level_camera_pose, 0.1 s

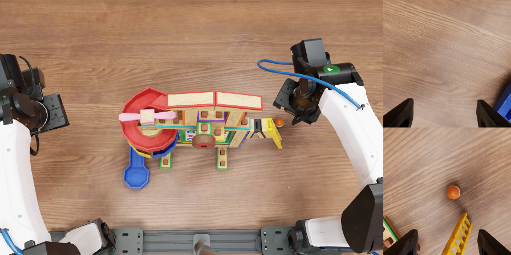R 265 756 300, 6 98 17, 87 4 -48, 51. L -306 689 243, -9 95 29, 95 -1 32, 53. Camera 910, 2 95 31, 100 -2 0
R566689325506598517587504452051 L423672311491595529595499532053

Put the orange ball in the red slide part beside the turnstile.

R567695327500599511593504464050 L424672311491595529595499532053
